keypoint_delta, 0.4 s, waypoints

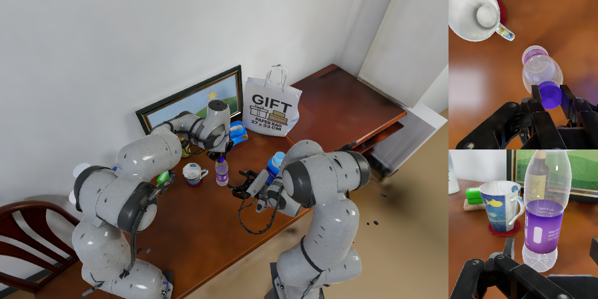R 17 1108 598, -78 25 58, 60 0 80, 89. L -41 992 642, 0 100 -1, 80 1 60, 29. Camera 1222, -2 82 57, 100 3 0

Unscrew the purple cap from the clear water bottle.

R443525543500502497499502498 L500502500477499482524499517
